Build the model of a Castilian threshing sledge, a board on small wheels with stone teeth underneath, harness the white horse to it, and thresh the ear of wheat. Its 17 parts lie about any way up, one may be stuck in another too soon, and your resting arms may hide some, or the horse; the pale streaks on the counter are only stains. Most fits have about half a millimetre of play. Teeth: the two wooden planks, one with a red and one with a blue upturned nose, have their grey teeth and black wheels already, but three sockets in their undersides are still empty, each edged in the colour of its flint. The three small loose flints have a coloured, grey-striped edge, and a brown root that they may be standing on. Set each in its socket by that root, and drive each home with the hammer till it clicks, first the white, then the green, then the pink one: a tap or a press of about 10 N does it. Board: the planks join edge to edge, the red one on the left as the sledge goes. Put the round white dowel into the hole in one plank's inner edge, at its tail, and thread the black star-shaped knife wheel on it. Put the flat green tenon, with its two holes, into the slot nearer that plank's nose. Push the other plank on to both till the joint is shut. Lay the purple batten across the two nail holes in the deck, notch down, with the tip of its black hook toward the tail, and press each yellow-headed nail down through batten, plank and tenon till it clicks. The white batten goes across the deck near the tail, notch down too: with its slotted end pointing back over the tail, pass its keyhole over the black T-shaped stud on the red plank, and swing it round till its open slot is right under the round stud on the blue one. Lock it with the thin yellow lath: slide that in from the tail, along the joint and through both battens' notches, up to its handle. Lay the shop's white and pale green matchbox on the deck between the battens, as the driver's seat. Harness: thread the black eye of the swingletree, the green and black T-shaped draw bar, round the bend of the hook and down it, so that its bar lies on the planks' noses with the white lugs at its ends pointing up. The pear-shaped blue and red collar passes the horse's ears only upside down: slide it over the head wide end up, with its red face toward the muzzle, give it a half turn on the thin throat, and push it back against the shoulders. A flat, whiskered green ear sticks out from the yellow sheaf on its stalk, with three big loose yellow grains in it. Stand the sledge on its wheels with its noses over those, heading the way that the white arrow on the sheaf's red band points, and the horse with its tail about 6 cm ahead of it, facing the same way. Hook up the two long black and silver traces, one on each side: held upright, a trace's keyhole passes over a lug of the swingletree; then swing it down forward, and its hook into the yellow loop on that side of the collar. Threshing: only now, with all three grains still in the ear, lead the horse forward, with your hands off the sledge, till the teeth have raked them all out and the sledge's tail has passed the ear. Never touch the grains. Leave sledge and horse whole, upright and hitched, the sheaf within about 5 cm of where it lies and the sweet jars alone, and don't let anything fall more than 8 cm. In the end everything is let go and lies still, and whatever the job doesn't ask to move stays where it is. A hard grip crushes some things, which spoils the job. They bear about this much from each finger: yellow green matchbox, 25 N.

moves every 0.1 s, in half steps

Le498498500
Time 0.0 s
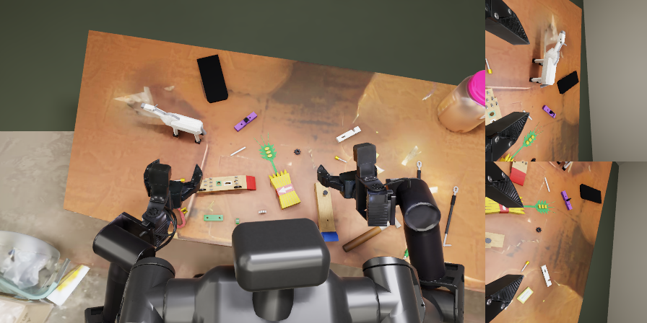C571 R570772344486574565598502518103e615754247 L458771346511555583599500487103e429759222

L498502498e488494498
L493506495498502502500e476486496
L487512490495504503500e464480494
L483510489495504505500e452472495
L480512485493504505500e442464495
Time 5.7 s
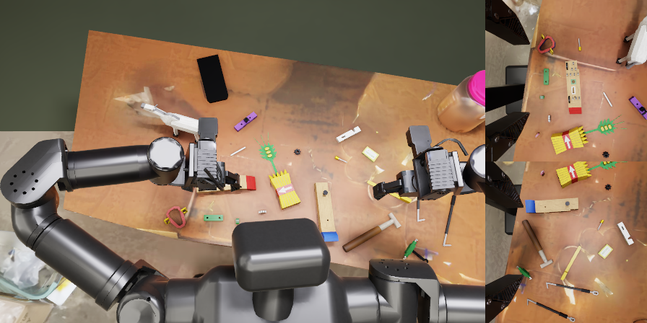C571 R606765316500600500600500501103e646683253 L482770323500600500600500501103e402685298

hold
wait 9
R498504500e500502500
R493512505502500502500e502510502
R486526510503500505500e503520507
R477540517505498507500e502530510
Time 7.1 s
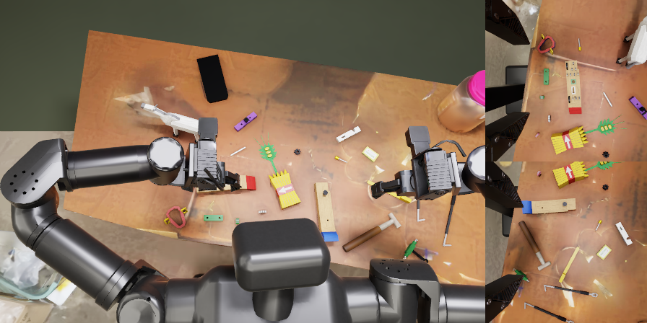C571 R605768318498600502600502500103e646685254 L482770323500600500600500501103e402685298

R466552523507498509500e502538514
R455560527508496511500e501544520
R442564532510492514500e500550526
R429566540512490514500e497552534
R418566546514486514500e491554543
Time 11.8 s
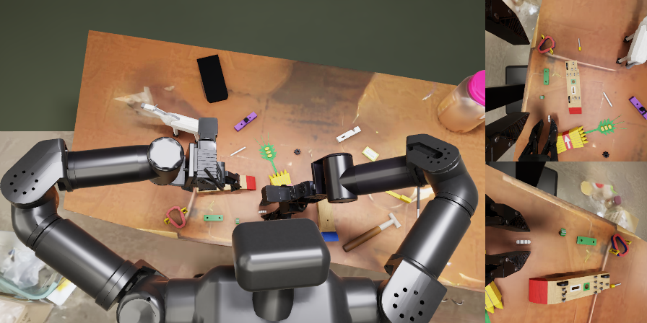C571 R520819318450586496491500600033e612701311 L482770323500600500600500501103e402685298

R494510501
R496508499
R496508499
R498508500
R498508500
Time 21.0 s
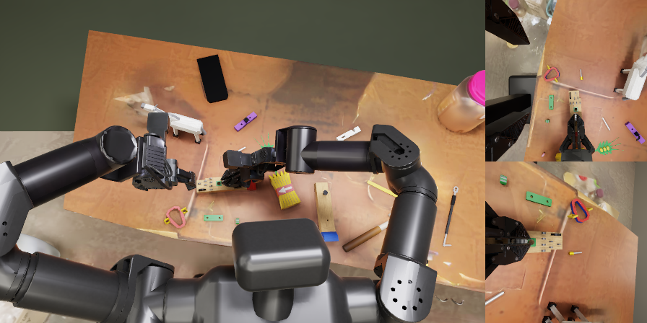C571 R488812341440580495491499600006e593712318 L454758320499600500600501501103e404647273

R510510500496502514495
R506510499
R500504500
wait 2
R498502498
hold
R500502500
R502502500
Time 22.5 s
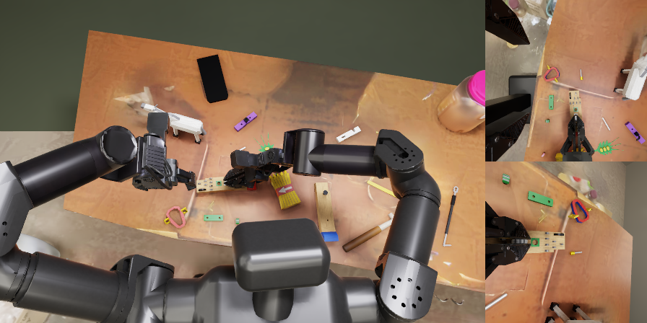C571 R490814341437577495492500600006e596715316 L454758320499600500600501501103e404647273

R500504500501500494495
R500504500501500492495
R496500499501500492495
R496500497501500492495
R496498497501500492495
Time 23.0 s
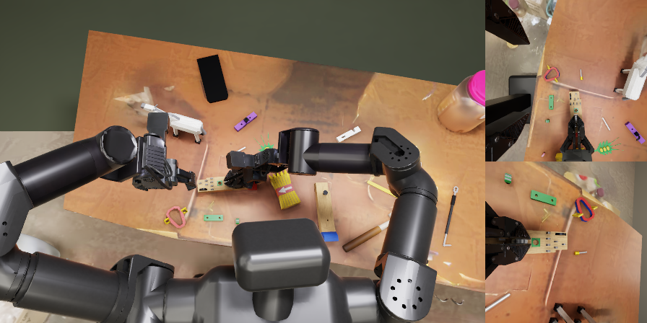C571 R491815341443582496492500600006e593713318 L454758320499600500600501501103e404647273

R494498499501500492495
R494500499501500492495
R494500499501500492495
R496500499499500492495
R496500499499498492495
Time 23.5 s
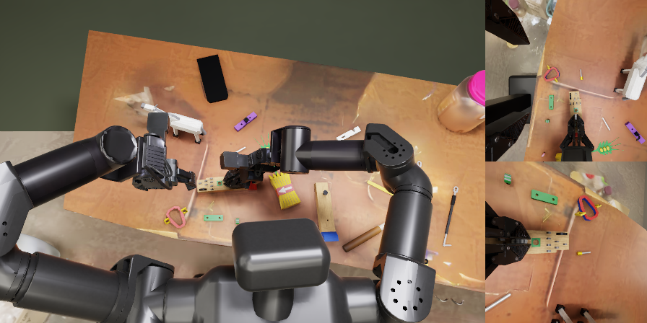C571 R490815341449586496492500600006e589712319 L454758320499600500600501501103e404647273

R496502499
R496504499
Re503510496
R500500500
R500500500
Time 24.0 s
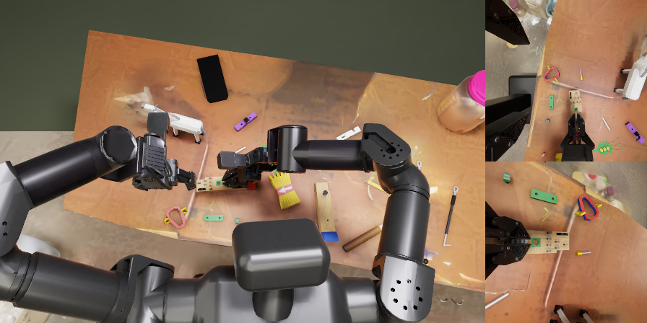C571 R489815341450586496491500600006e588712319 L454758320499600500600501501103e404647273

hold
hold
hold
R502500500500500500514
R500500500500500500510
R500500500500500500507
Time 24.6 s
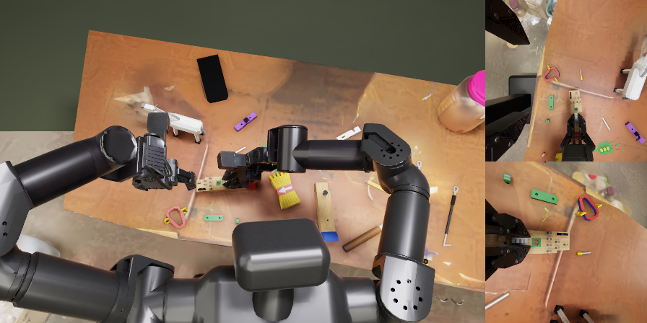C571 R489815341450586496491500600014e588712319 L454758320499600500600501501103e404647273

hold
hold
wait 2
R508480501
R516460500
R512452504502500500521
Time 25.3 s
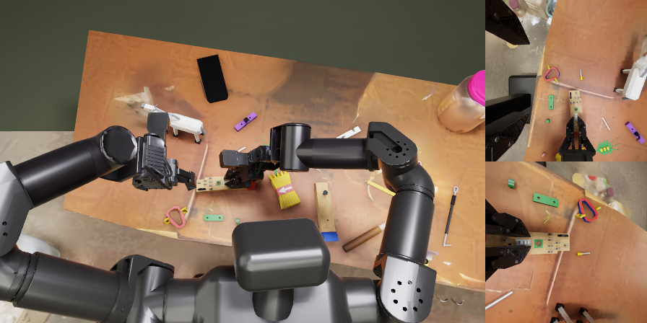C571 R491812341450586495491500600014e590710319 L454758320499600500600501501103e404647273

R501456504502500500521
R498474502500500500516
R499488504500500500506
hold
hold
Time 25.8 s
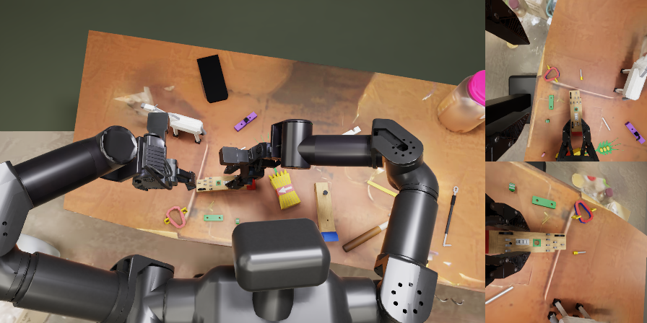C571 R491807341450586496491500600035e593706319 L454758320499600500600501501103e404647273

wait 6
R520494501e514488498
R566478506502498498500e548458491
R612458507e583428476
R630444500e597414462
R613442487500502500500e588422455
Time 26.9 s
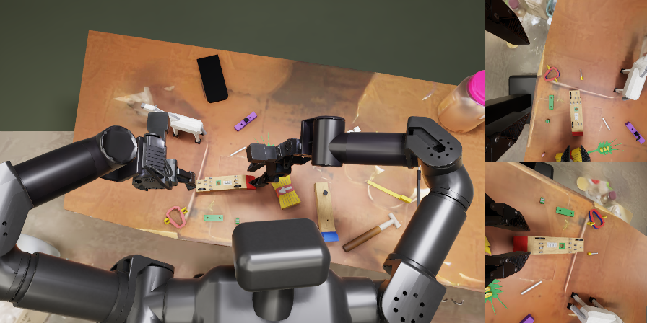C571 R512798340451587495490500600035e606694315 L454758320499600500600501501103e404647273

R571456485e560450463
R527478494e525478482
R504494499
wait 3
L498500502e498502498
L491500505502496498500e491506493
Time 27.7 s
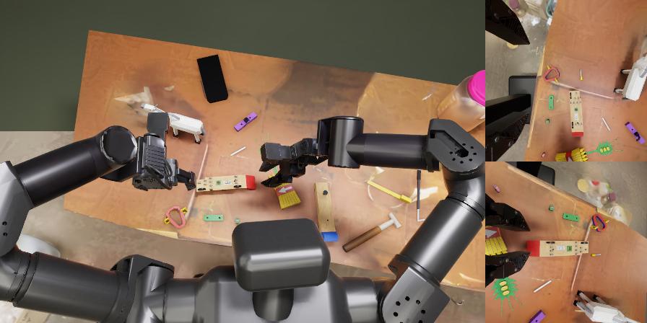C571 R519794339450587496491500600035e613689311 L454758320499600500600501501103e404647273

L480502511505490497500e482512483
L469504515505484497500e474518474
L463506517507478495500e468526469
L456510520507474493500e462536460
L455516515507474491500e458546457
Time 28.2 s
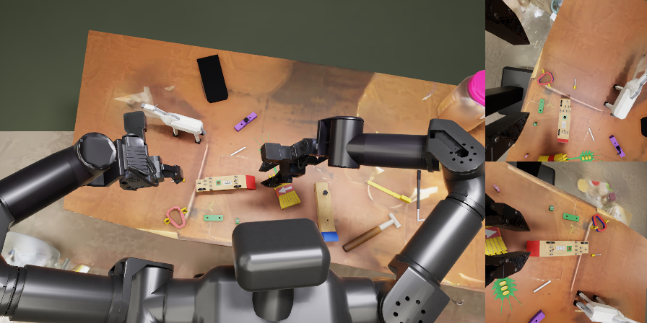C571 R519794339450587496491500600035e613689311 L444760324502600505598497518103e396654265

L457524516508470489500e456556455
L464530511506470487500e456566457
L475538506504472486500e457576461
L489548504502472484500e461588466
L508556501499474482500e466598474
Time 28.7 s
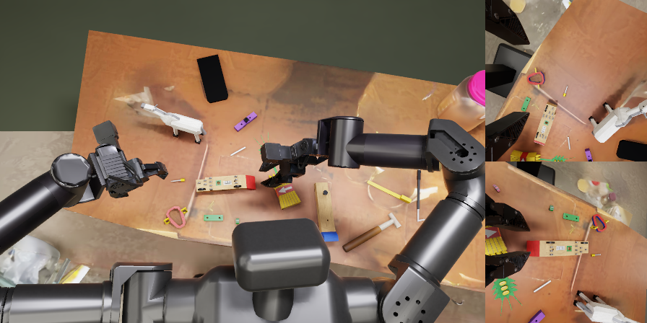C571 R519794339450587496491500600035e613689311 L437770325510599510589487543103e387672256

L527564498497478479500e472604484
L547566499497484479500e481608495
L567566498495490481500e489610508
L587566497493494481500e498610524
L606562494493500483500e508606538
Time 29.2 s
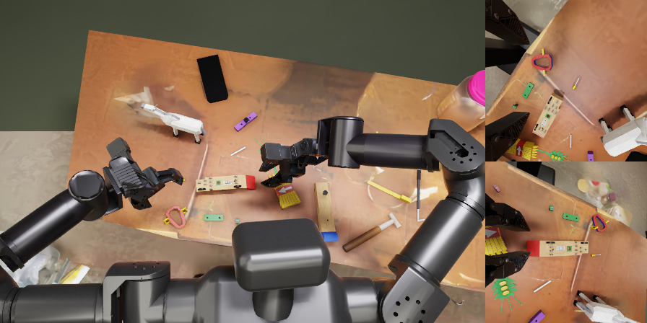C571 R519794339450587496491500600035e613689311 L450788323524597506581477554103e383698257

L619556492492508485500e518600551
L627546487494514487500e529588563
L628540485495516493500e535576572
L625532479496522497500e544564582
L621526474498528500500e549552587
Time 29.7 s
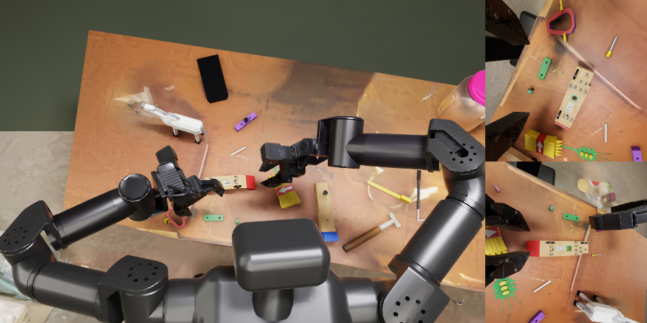C571 R519794339450587496491500600035e613689311 L480801318529596496586475545103e391718273

L608522472499528504500e553538587
L592522470503528509500e557524586
L573520471504530511500e558512582
L557518472506530513500e557500578
L540518480508528515500e558492572
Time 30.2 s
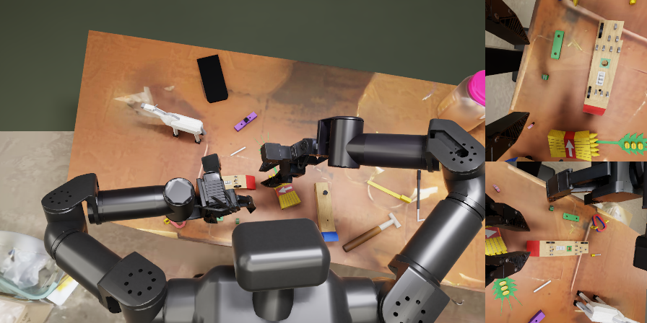C571 R519794339450587496491500600035e613689311 L497806310520598492595482525103e404723292

L525518482509526518500e555488565
L514516490511522518500e550484556
L507514493510520516500e545482548
L501510496508518513500e538482540
L498508500508514513500e532484531
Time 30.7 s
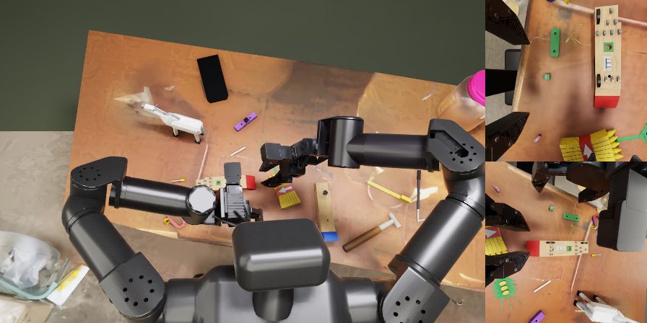C571 R519794339450587496491500600035e613689311 L500811307503600497600497505103e415719305

L495506503507510509500e525488522
L500504502503506505500e514492512
Le507496505
hold
hold
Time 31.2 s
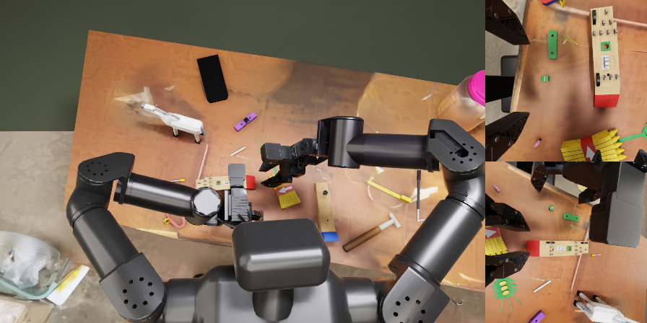C571 R519794339450587496491500600035e613689311 L499811307500600499600500501103e418718308

hold
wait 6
L499520506500500500460
L498536512500500500460
L499530504500500500460
L500526500498500500460
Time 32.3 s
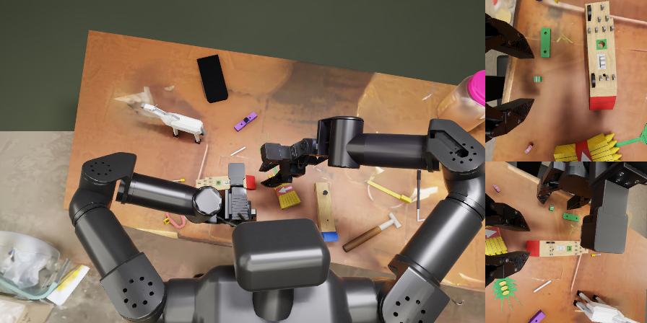C571 R519794339450587496491500600035e613689311 L499816310500600501600500502063e419719308

L502528500498500500468e513500508
L500528502498500502479e515498508
L499518504500502502489
L500514502
L500516498
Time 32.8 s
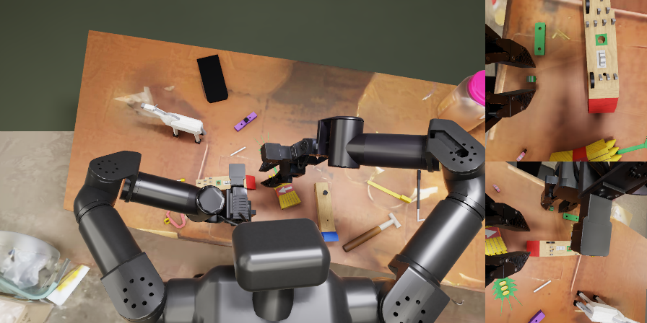C571 R519794339450587496491500600035e613689311 L499821311499600500600501501037e422719309

L501514496
L501514494
L501516494
L501516492
L501510492498500500463
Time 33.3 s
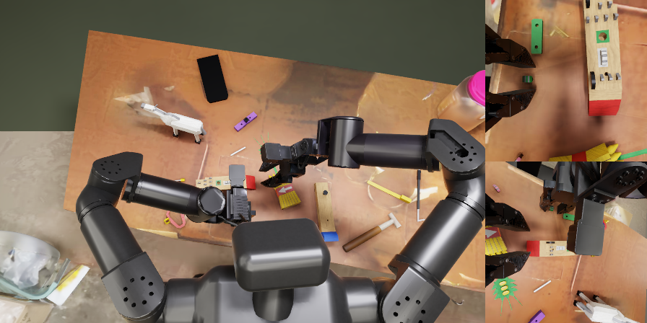C571 R519794339450587496491500600035e613689311 L499825311499600500600501501032e423721309

L501504494498500498463
L501502494498500498472
L499502496500500500490
L499502496500500500490
L501502494498500500490
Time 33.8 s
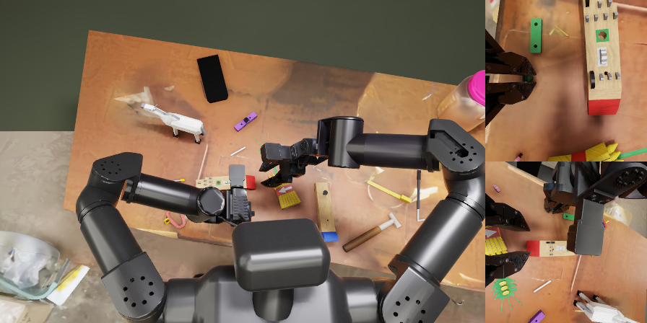C571 R519794339450587496491500600035e613689311 L499825311500600501600500501011e422720309

L501502492
L499502492
L499502494
L501502494
L501502494
L501502494
L499502494
L499502494
L501502494
L501502494
L501502494
L499502494
L499502494
L501470496
L500438498
L502420510
L502418512
L502450510
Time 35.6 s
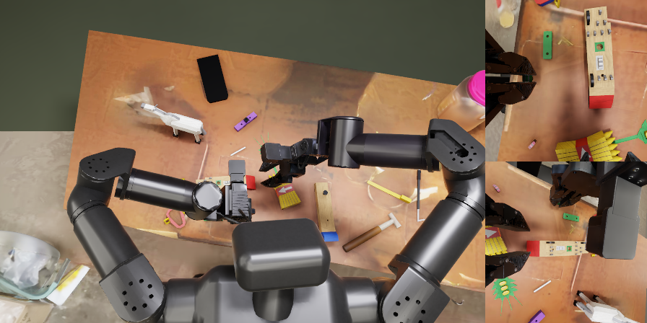C571 R519794339450587496491500600035e614688310 L499811310500600499600500501011e419715309

L503480509
L500496502
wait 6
R520492503e514492490
R570474507500500498500e546476463
R620454509e580460429
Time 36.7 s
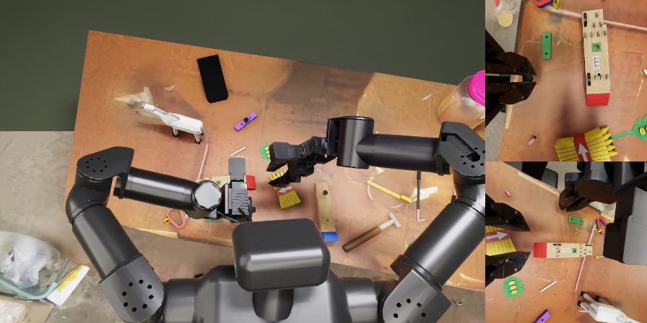C571 R528791338451587494490501599035e618686306 L499810311500600500600500501011e419714309

R632440500e589460407
R607442488e579474407
R563458487e551488433
R523480497e521496469
R506494501
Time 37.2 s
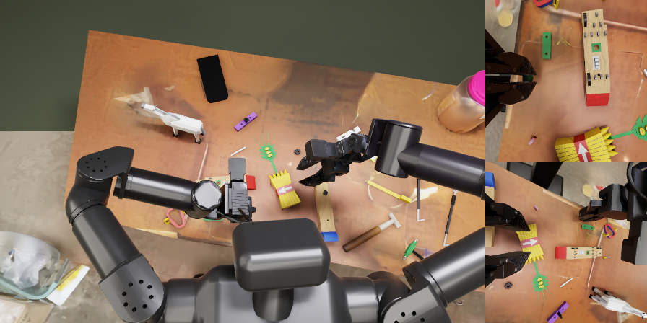C571 R546782336451587495491500600035e632681290 L499810311500600500600500501011e419714309

hold
hold
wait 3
L492502513498486500490
L486504526494472499490
L481506531492466499490
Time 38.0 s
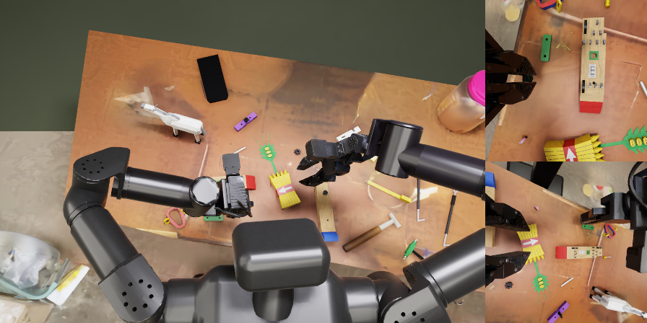C571 R546781336451587496491500600035e633681290 L498809313500600498599500511011e417714308

L481508531494466499490
L481508531494466499490e489498492
L481508529492466499490e489498492
L480504537494466497490
L480504537494466497490
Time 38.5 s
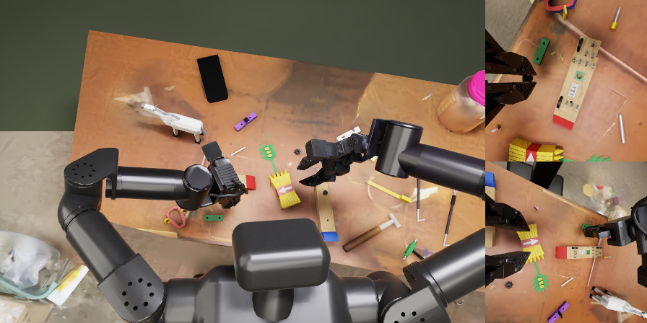C571 R546781336451587496491500600035e633681290 L494810322504600492591500541011e414714306

L479508531494466497490
L481508531494466497490
L481508531494466497490e486528475
L481506533495466495490e486534474
L482510526493464495490
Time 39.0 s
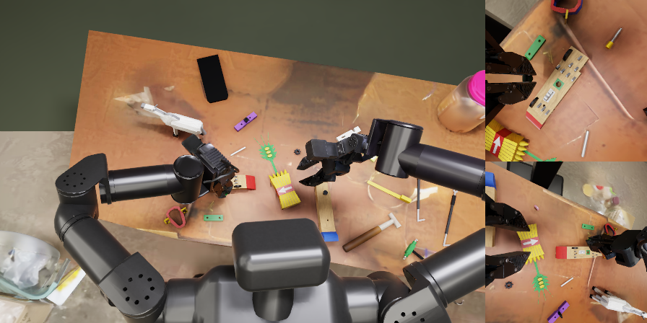C571 R546781336451587496491500600035e633681290 L488811332510599490572500569011e411719301

L480510527495464495490
L489508517498482498490
L488508514496484497490e495532479
L489506517496478497490e496540473
L488510512497478495490
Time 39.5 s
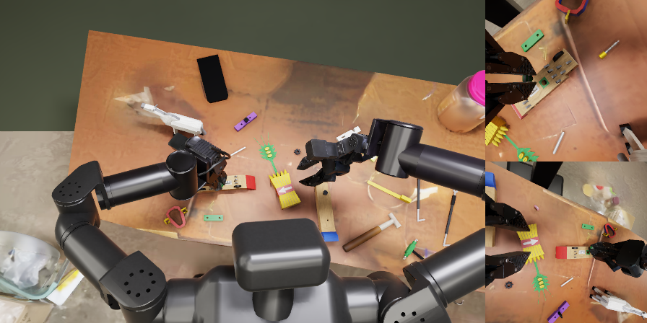C571 R546781336451587496491500600035e633681290 L485811338516598490556499583011e409724297

L494510501496490497490
L493508507498490500490
L495506509498488498490e500526484
L495504509498486498490e501530480
L495508503496486497490
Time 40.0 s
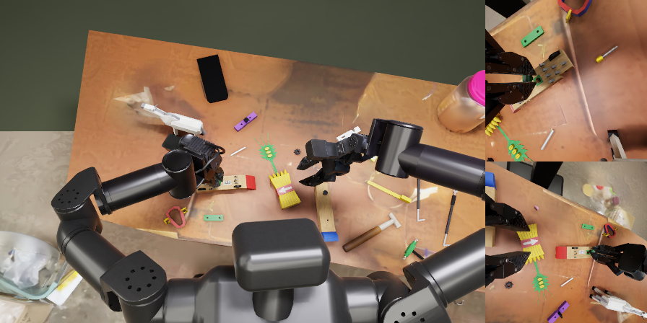C571 R546781336451587496491500600035e633681290 L484812340518598491548499588011e409728294

L495510505496488497490
L497506506498492498490
L500504502e504516490
L500504498e504516490
L503506494
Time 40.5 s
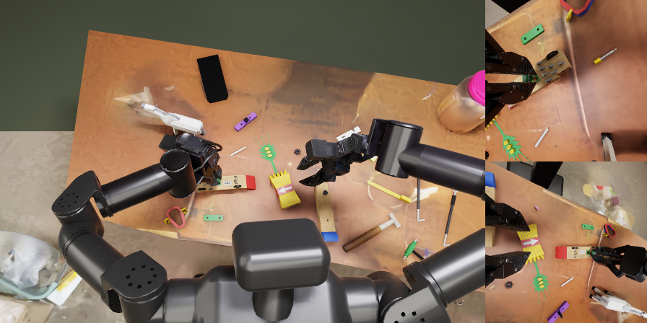C571 R546781336451587496491500600035e633681290 L482812342520598491543500591011e409730293

L503506494
L502504498
L502504498
L502504498
L502504498
L502504498
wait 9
L500504500
L500508502
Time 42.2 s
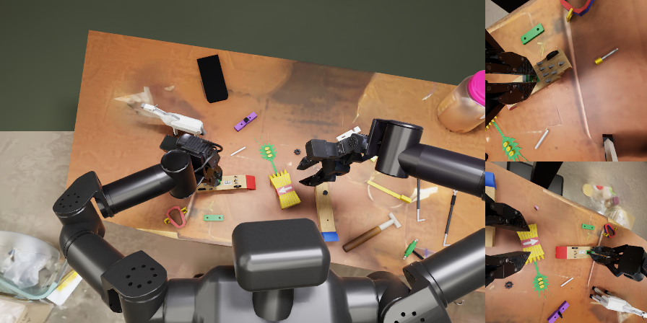C571 R546781336451587496491500600035e633681290 L483813342520598491543500590011e409731293

L502510502
L502510500
L502508498e504516490
L500506500e504516488
L503504496
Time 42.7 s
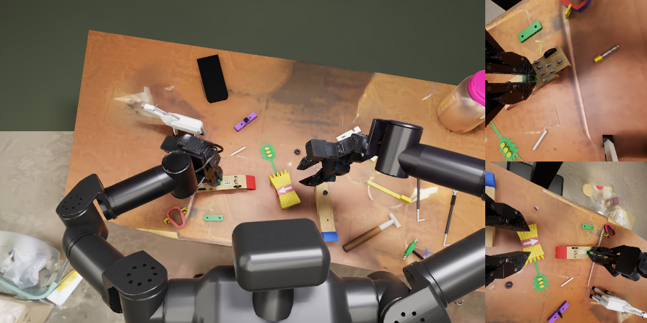C571 R546781336451587496491500600035e633681290 L483815342520598491543500590011e410733292

L500502498
hold
L500502500
L498502502
L498502502
L495500503
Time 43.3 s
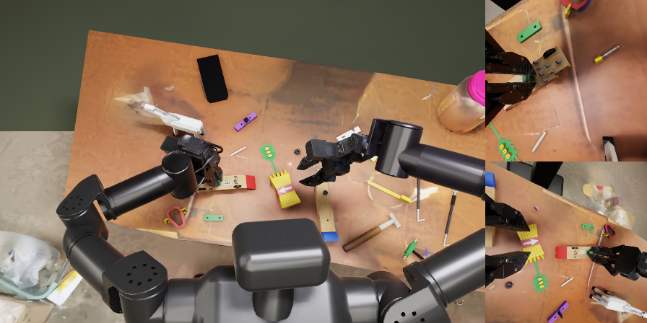C571 R546781336451587496491500600035e633681290 L483816342520598490543500590011e410733292

L495500503
L495500503
L498500502
L498500500502498502490e503508494
Le505508497
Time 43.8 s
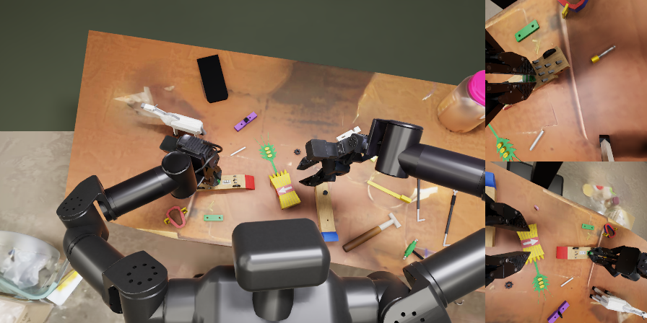C571 R546781336451587496491500600035e633681290 L482816343519598492543500590011e410734291

L505502497501500504490
L502500498505500509490
L507498497504500511490
L506498499505500509490
L506498501505502509490
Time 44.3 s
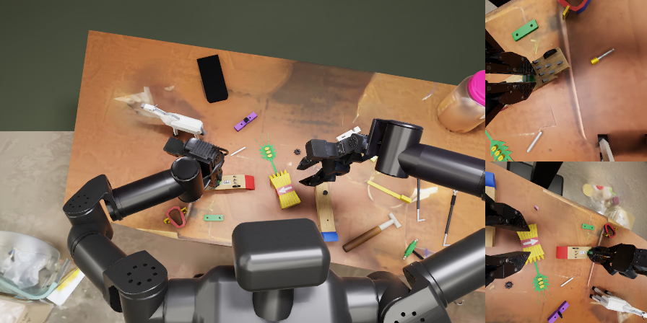C571 R546781336451587496491500600035e633681290 L482817342511599495542500591011e413735293

L504498499504502511490e510482526
L506496499506500511490e512476530
L504494503506502511490
L506496503507502509490
L506496503505500509490
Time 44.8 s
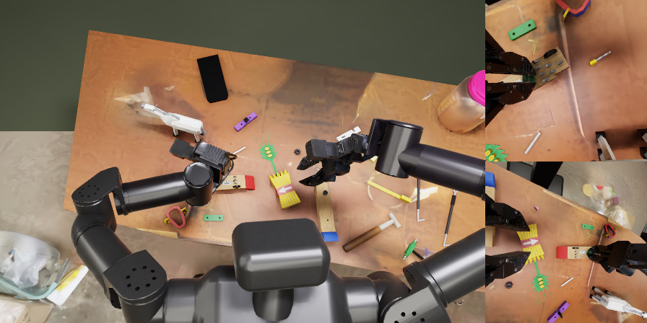C571 R546781336451587496491500600035e633681290 L482817342502600499542500591011e416733298

L506500501e511480522
L506502501e505476521
L497496506
L499496504
L499496504
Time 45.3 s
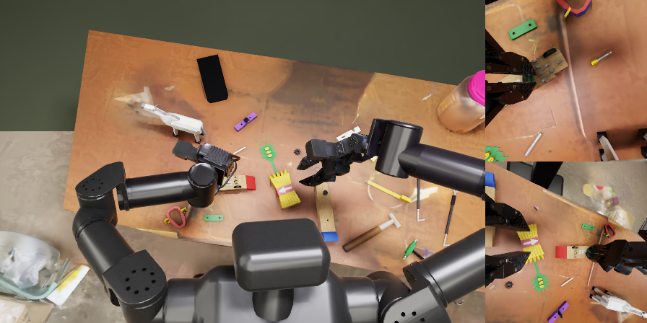C571 R546781336451587496491500600035e633681290 L483817341500600500542500591011e418730301

L499496504
L500496502
L500496502
L500496502
L499496504
L499496504
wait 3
L500500500500500500514
L500500500500500500509
L500500500500500500506
hold
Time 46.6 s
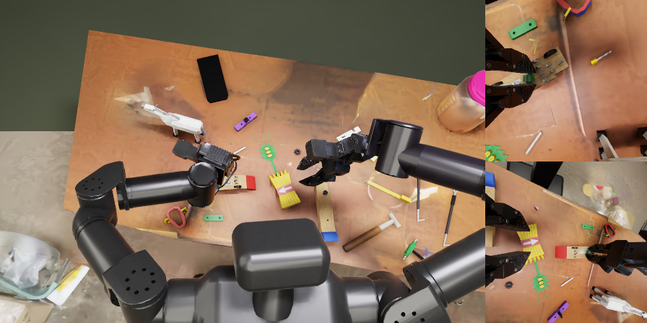C571 R546781336451587496491500600035e633681290 L483817342500600500542500591019e418730301

hold
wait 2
L500478500
L500456500
L499452504502500500516
L499456506502500500517
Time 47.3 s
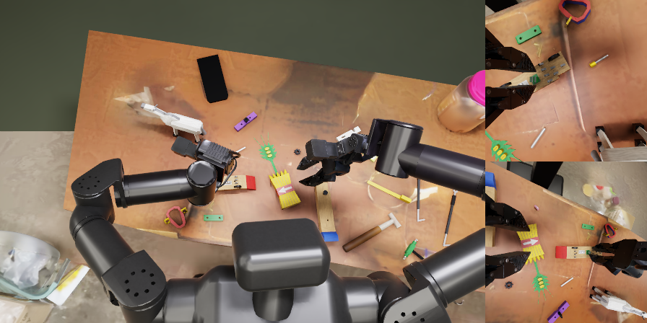C571 R546781336451587496491500600035e633681290 L483811341499600500542501591022e417727302

L499476504502500500513e494474511
L499490504502500498505e497482508
L498496502
hold
hold
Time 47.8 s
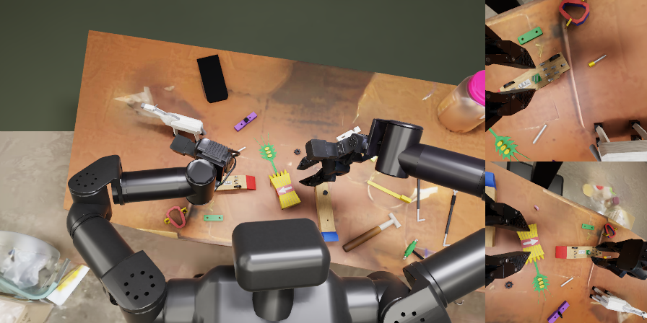C571 R546781336451587496491500600035e633681290 L483808342500600501542500591034e416724303

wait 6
R499502506502498502500e500502500
R497502518508494503500e497504504
R495506530514486502500e492504511
R490508537520478501500e487504518
R488512539524470500500e482504526
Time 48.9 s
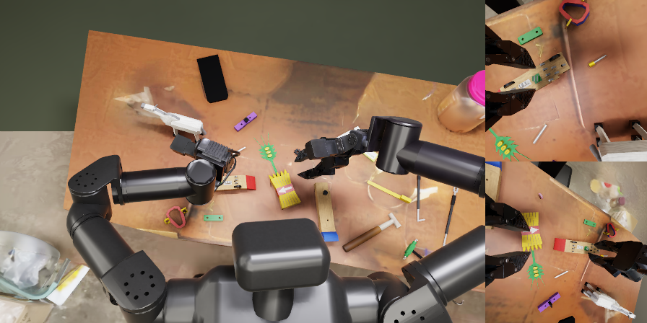C571 R545782342450586500481489598035e632682292 L483808342500600501542500591034e416724303

R486516536526462500500e479506529
R488524526527454498500e477510533
R494532513525448494500e474512534
R501542496522442491500e472514534
R509550481518438489500e470516534
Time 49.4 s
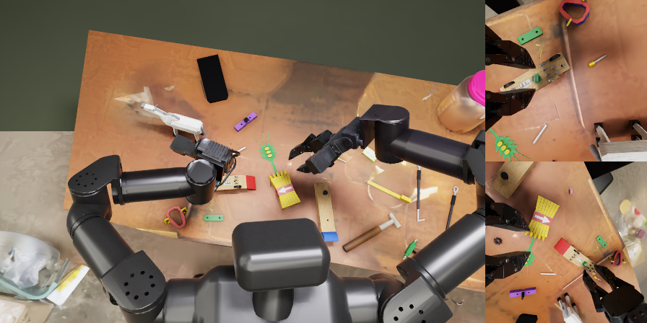C571 R544788348453588498436467569035e625685300 L483808342500600501542500591034e416724303

R524558465512436486500e468518534
R539562456509436483500e469518532
R556566452503438480500e469520530
R568564452499444478500e469520528
R574556455497448477500e472520524
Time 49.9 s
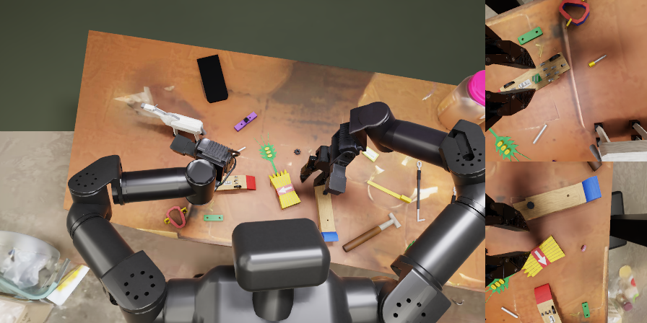C571 R555802338472595484406476525035e618688307 L483808342500600501542500591034e416724303

R575546459495454479500e475518520
R568536468493464481500e479516517
R552524478494474485500e484514514
R530516487497486491500e491508507
R509506493498494498500e495504503
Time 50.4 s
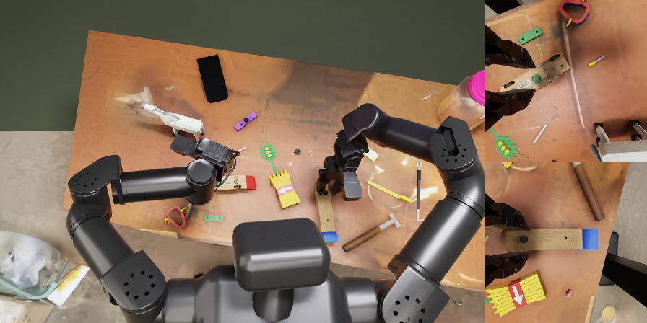C571 R571810331492597476400491496035e614692310 L483808342500600501542500591034e416724303

R503502496
hold
hold
R498502498
R498502498
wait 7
R499512496500500500536
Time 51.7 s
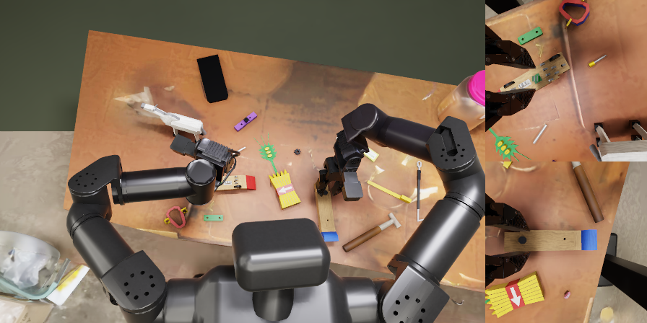C571 R571810331493597475400491496039e614692311 L483808342500600501542500591034e416724303

R499524494498500500536
R499528492498500500527
R501526492498500500510
R499518494
R500508498
